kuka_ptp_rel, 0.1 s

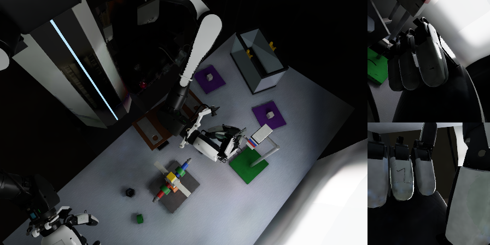R joints -68 -43 47 66 55 -61, 411 -292 74, 35 69 -63, -89 45 0, 42, tips 39 101 69, 40 35 75, 23 74 8, 39 72 -5, 53 72 -17. L joints 42 -90 68 -63 -82 -152, 481 238 139, 34 80 -49, 94 -33 12, 1, tips 32 -87 67, 31 -58 69, 19 -74 9, 32 -73 -5, 47 -73 -20. Camera 541 -50 857, -27 23 -93, 65 76 0

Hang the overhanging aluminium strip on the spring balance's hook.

R: GRIP(47.8)
L: PTP_REL {A1 -0.79, A2 0.19, A3 -0.02, A4 -1.60, A5 1.05, A6 0.87}
L: GRIP(0.0)
